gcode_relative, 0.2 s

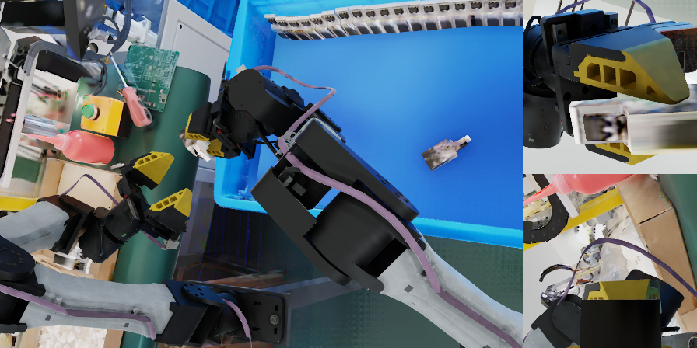R 284 273 259, -18 98 -7, -40 -13 -91, 23. L 217 299 275, 67 -71 -20, 63 69 -34, 94. Camera 147 -192 882, 11 48 -87, 6 -88 -47

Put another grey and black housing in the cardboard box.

T1 G91 G1 X21.2 Y-0.2 Z12.8 A2.8 B-2.4 C-2.2 S9.8
T2 G91 G1 X12.9 Y2.2 Z15.4 A6.1 B-3.5 C-2.6 S94.4
